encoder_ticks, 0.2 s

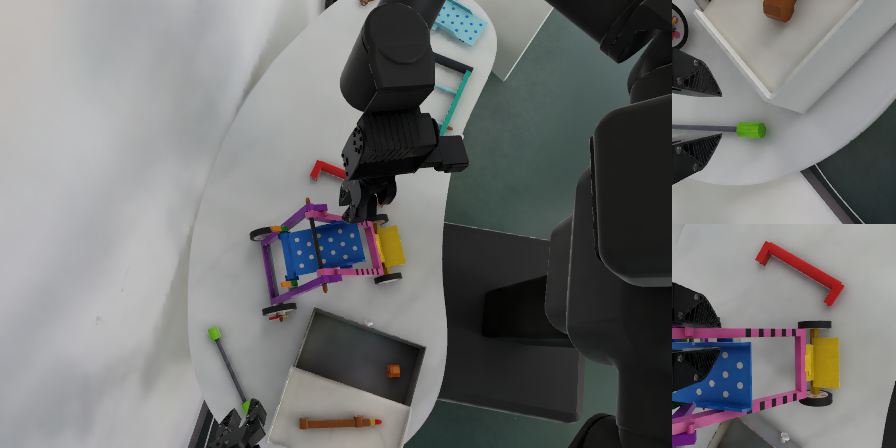R joints -83 -43 82 -119 19 -36 84, 348 -41 237, 18 11 -98, -40 92 3, 19. L joints 68 126 36 -89 -102 -28 27, 463 335 83, 12 -31 -94, 76 64 -11, 35. Camera 329 160 963, 5 -23 -97, -98 -21 0
1102,1563,2983,694,2268,1633,3006,19,2818,3481,2461,1031,891,1726,2360,35

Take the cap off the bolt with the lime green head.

1098,1563,2987,694,2268,1634,3003,20,2824,3489,2455,1036,884,1718,2344,36
